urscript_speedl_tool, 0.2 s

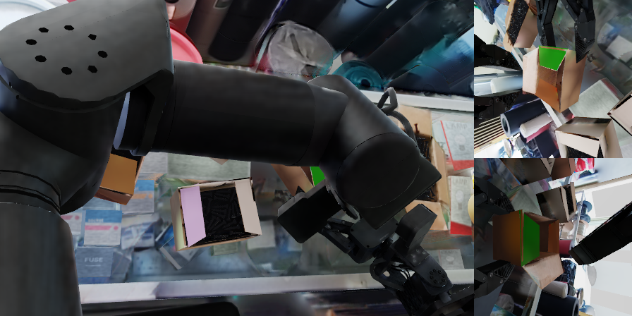R 382 723 218, -50 42 76, 84 0 55, 75. L 372 604 269, 31 77 56, -77 -14 62, 36. Camera 753, 30 90 31, 95 -31 0

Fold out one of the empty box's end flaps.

speedl(in_tool([0.000, 0.000, 0.000, 0.00, 0.00, 0.00]), a=5) # right
rq_move(88) # right
speedl(in_tool([0.039, 0.012, -0.015, -0.32, -0.27, 1.15]), a=5) # left
rq_move(167) # left
